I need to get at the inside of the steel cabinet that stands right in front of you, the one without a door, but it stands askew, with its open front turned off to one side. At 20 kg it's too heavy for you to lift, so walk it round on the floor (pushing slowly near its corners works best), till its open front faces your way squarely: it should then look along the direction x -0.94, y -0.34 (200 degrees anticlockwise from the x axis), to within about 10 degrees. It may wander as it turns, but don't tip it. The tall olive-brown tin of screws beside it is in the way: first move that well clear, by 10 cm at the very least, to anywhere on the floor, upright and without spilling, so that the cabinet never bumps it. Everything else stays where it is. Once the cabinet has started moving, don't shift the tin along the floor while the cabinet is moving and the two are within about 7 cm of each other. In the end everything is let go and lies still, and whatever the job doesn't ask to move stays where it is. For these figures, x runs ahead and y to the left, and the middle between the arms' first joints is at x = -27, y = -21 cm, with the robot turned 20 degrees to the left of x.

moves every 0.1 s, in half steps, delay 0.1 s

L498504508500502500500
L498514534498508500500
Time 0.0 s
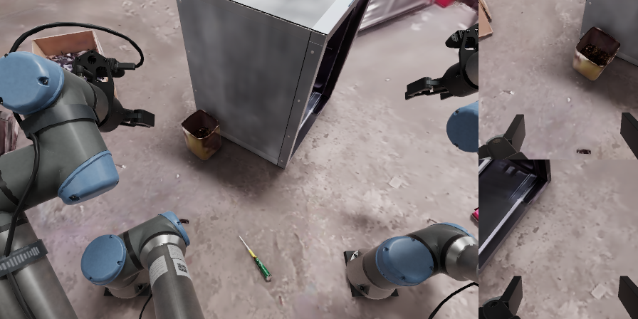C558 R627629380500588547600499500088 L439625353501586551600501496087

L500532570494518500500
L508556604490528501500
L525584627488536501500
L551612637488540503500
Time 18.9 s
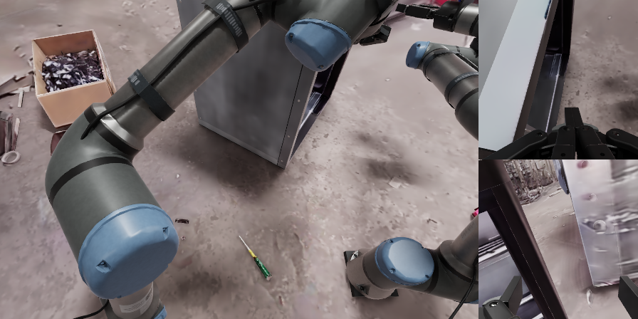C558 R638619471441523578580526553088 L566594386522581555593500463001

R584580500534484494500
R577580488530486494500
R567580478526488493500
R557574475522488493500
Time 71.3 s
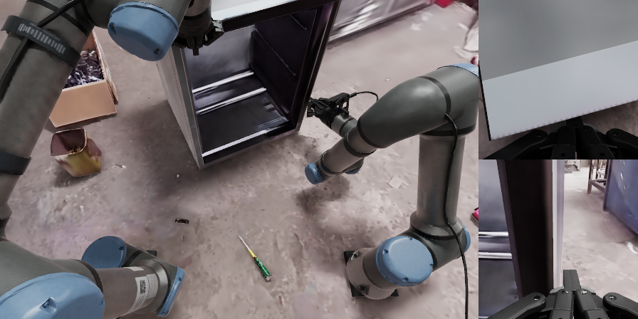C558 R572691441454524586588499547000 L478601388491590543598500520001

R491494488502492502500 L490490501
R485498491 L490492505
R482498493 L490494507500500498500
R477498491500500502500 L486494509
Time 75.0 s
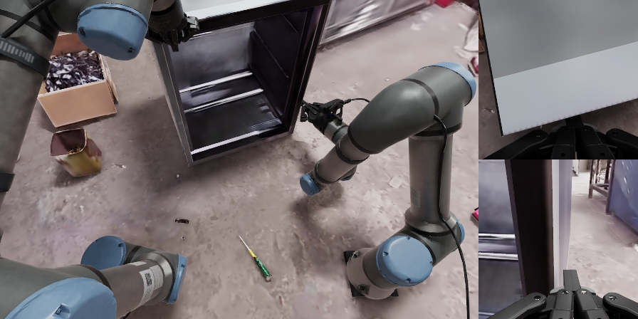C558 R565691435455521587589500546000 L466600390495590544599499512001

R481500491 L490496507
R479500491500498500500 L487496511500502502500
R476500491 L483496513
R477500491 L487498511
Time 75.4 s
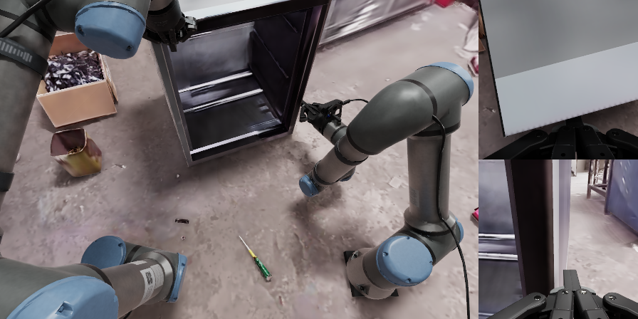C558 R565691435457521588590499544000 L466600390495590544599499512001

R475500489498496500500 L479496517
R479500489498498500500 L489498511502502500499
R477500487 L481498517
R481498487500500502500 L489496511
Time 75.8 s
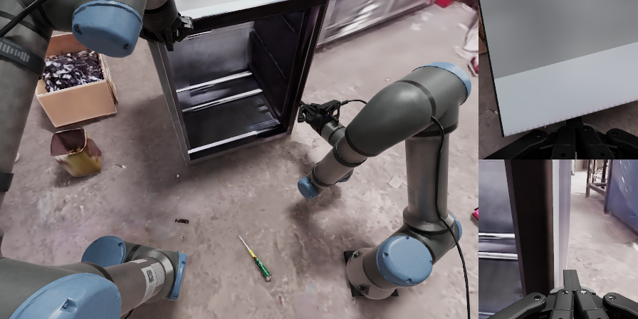C558 R564691434458521588590500543000 L464600391495590543599500511001

R479498489 L479498515
R481500491 L489498511502502500499
R478500493 L479498515
R477498491500498500500 L486498509
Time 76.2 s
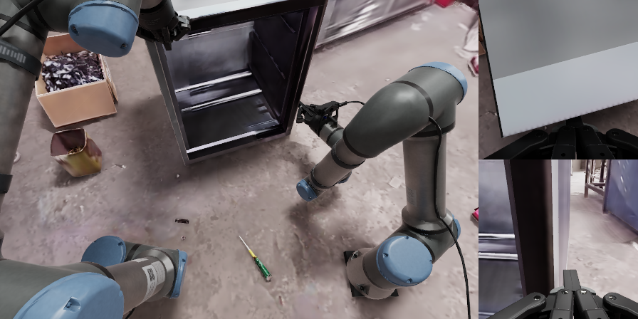C558 R563691433459521589591500542000 L462600391497590544600499509001

R475498489 L479498515
R473498487500498500500 L479498515502504500499
R471496488 L483498511
R500500500500500500500 L500500500500500500499
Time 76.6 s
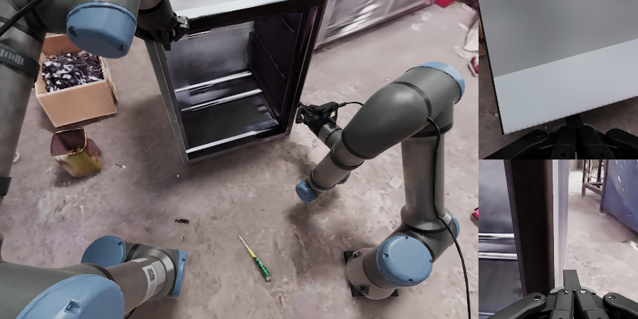C558 R562691433460522589591500541000 L461600391497590544600499507001

R500500500 L500500500500500500500
R514500507 L492500506
R512498505 L492500504
R508500504
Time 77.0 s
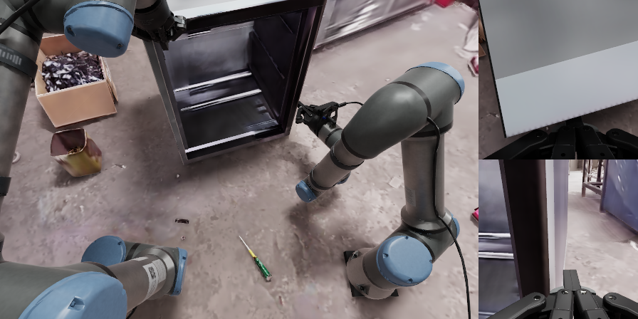C558 R563691433460521589591500541000 L460600392498590544600499507001

hold
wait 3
R494496496500496500500 L502496500502498500499
R486494495502494500500 L502494498502496502499
R484494493 L500494500
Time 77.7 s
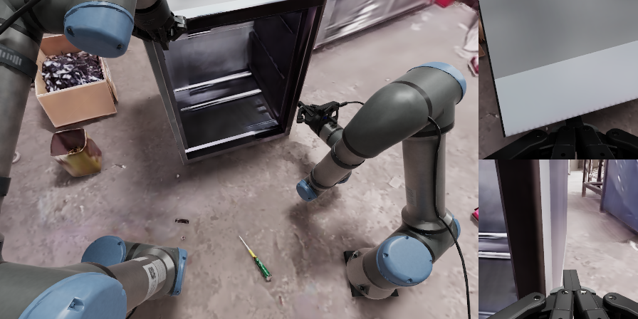C558 R563691433459522589591500542000 L461600392498590544600499507001

R488496495 L498496504
R490500495 L496498508
R486500495 L494496508
R484500495 L490494509
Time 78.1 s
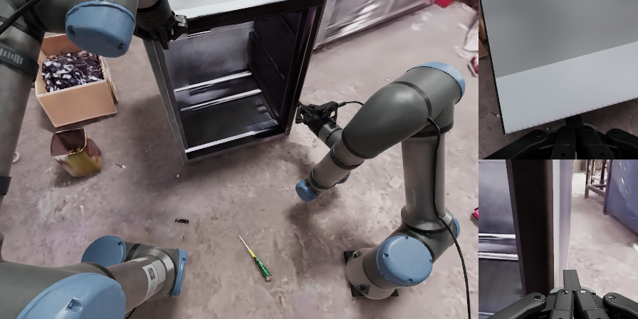C558 R562690433459521589591499542000 L461599392497590544600500508001

R484500493 L488494509502502500500
R484500493 L488494509
R481500491500500500500 L487494511
R479500491 L483494513
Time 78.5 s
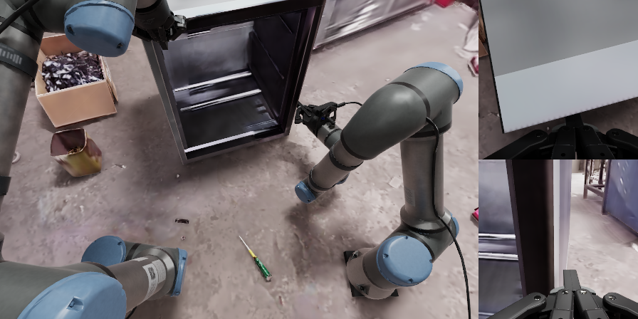C558 R561690433459521589591499542000 L460599392497590544600500508001

R483500491 L487496511502502500499
R479500491498498502500 L479494517
R481500491 L489494511
R480500493 L479496517502504502499
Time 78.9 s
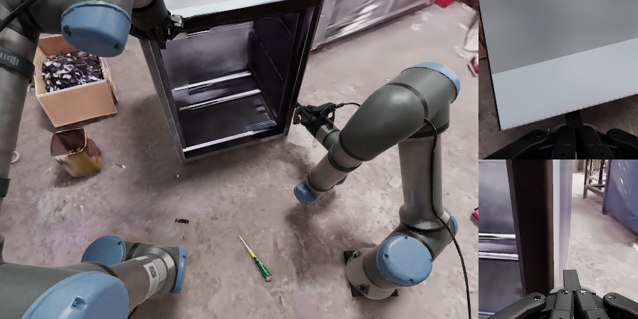C558 R560691432460521589591499541000 L458600392498590544600499506001

R475500489498502502500 L487496511
R477498491 L481496515
R473498487 L483496513502500500500
R473498489 L479496517
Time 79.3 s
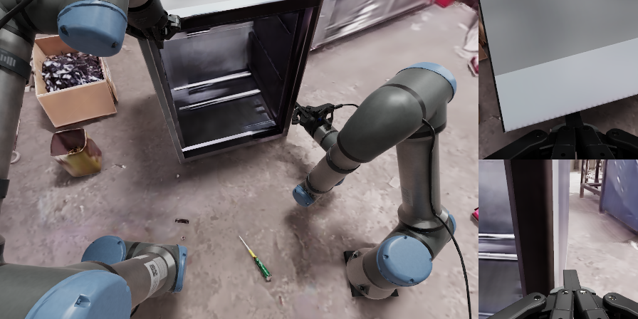C558 R559691432462521590592500539000 L457599393498590544600500505001

R500500500500500500500 L500500500
R500500500500500500500 L500500500
R504498502 L510500491
R506498502 L504500496
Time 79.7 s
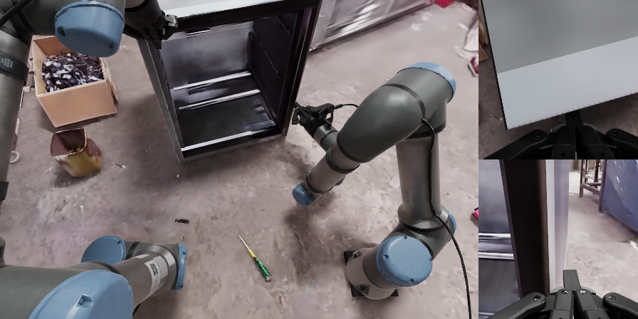C558 R559691432463521590592500538000 L456600392499589545600499505001

R506498504
hold
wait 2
R494498496500496500500 L500494502498500500499
R488496495500494500500 L498488506
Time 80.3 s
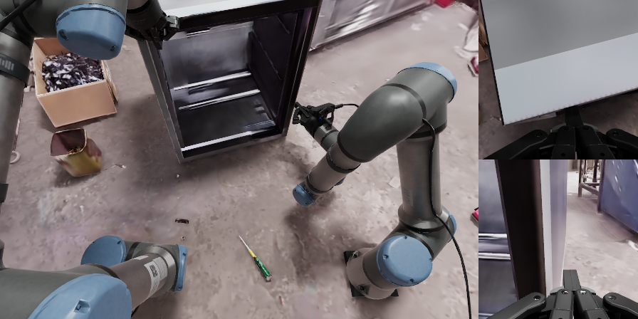C558 R560691432463521590592500538000 L457600392498589545600500505001

R488496493500494500500 L498488508
R490498495 L498494506
R490500495 L498498506
R488500495 L496496506
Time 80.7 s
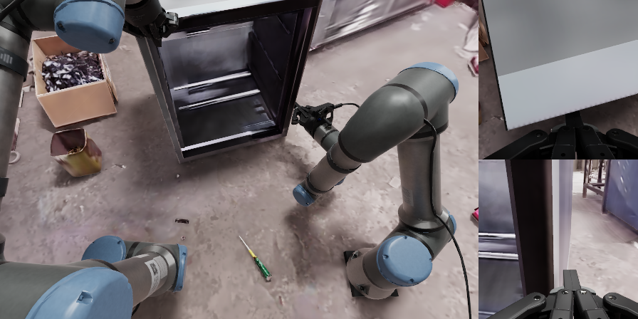C558 R559691431461521590592500540000 L456598393498590544600500505001

R488500493 L494496506
R486500493 L492494506
R484500493 L490494509
R482500495500498502500 L490494509500500502500
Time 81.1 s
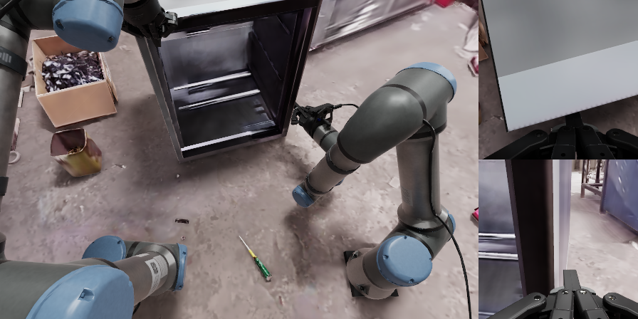C558 R558691431462521590592499539000 L456598393499590544600499505001

R482500493 L487492513
R484500493 L490494509
R485500491500498500500 L492494508502502500499
R486500493 L492492508
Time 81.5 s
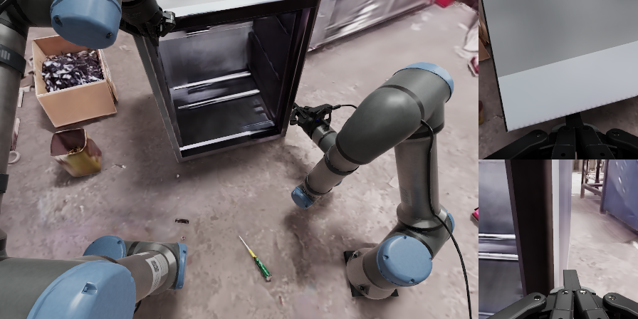C558 R557690431462521590592500539000 L455598393498590543600500504001

R484500493 L491494511
R482500495500498500500 L489494513
R480500493 L489496513504500500500
R479500491 L485496517
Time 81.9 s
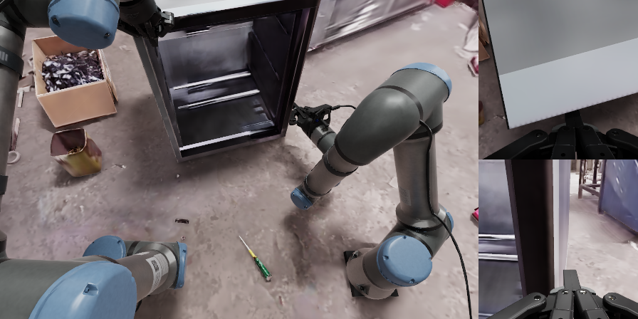C558 R557690431464521591593499537000 L454598393499591542600500503001

R482500493 L493496512
R481500491500498502500 L485496519504502500499
R484500493 L493494510
R484500493500500500500 L489494517
